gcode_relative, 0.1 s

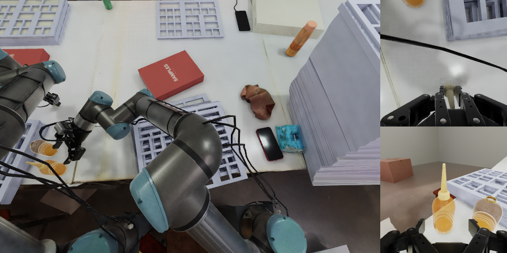R 324 512 83, -56 68 -47, 77 64 0, 83. L 600 618 46, 0 0 -100, 32 95 0, 26. Camera 133 19 804, 37 -6 -93, -7 -100 4

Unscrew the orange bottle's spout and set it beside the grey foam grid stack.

T1 G91 G1 X0.0 Y0.0 Z0.0 A0.0 B0.0 C0.0 S82.8
T2 G91 G1 X-0.3 Y-0.2 Z-2.1 A0.0 B0.0 C0.2 S0.0
